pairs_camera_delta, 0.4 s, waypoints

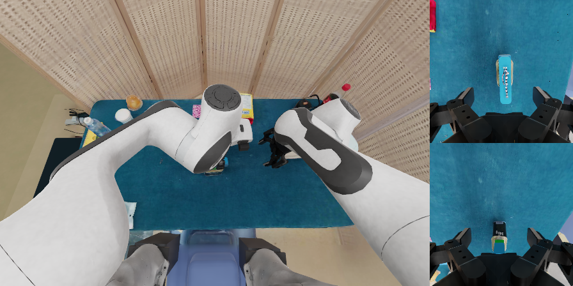R 196 43 680, -41 39 83, 12 92 -37, 83. L 10 34 613, -1 36 93, 10 93 -36, 85. Camera 853, 1 -37 -93

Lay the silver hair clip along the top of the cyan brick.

R: position x=+0 y=+0 z=+0 | L: position x=-2 y=+4 z=-4 rotation rx=-0.2 ry=-0.1 rz=-0.5
